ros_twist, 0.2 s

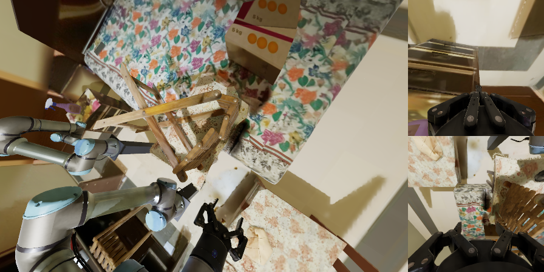R 372 -584 1004, 47 2 -88, 2 100 3, 87. L -194 961 465, 0 55 -84, -100 0 0, 0. Camera 555 -513 1458, -6 28 -96, 54 -80 -27

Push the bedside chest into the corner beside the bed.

right_twist: {linear: {x: 0.000, y: 0.000, z: 0.000}, angular: {x: 0.00, y: 0.00, z: 0.00}}
right_gripper: {position: 0.087}
left_twist: {linear: {x: -0.018, y: 0.052, z: 0.014}, angular: {x: 0.06, y: -0.01, z: -0.04}}
left_gripper: {position: 0.000}
